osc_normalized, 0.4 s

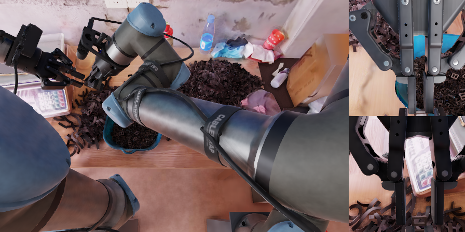R 446 264 233, -1 70 -71, 100 1 -1, 11. L 446 292 242, 0 -71 -71, -100 0 0, 27. Camera 75 1 750, 44 -1 -90, 0 -100 1

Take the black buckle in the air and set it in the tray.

[0.000, 0.000, 0.000, 0.000, 0.000, 0.000, 1.00, 0.003, -0.005, -0.005, 0.000, 0.000, 0.000, 0.39]
